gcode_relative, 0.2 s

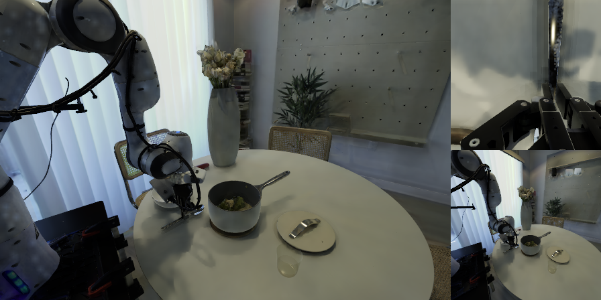R 452 81 24, -2 1 -100, -3 100 1, 8. Camera 190 -574 603, 53 75 -40, 81 -58 -1

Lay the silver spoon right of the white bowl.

G91 G1 X0.1 Y0.2 Z-0.5 A-0.1 B0.2 C0.0 S2.2
